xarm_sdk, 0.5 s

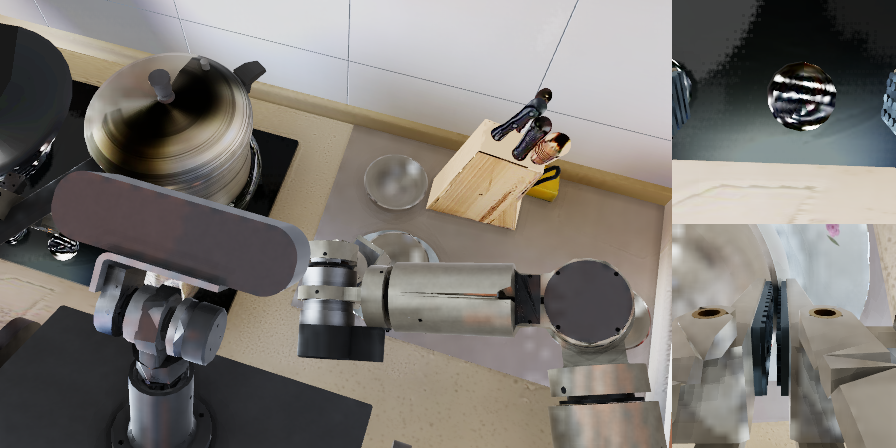R 375 -91 92, 31 -11 -95, -89 32 -33, 3. L 320 447 83, 28 -1 -96, 3 -100 2, 76. Camera 17 -146 999, 43 14 -89, 30 -95 0
right.set_servo_cartesian([375.1, -91.5, 92.4, -160.9, -0.2, -109.8])
right.set_gripper_position(29)
left.set_servo_cartesian([320.3, 446.7, 83.4, 178.7, -16.2, 2.3])
left.set_gripper_position(850)

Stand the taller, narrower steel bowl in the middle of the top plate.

right.set_servo_cartesian([375.1, -91.3, 78.4, -160.0, -0.3, -109.8])
right.set_gripper_position(225)
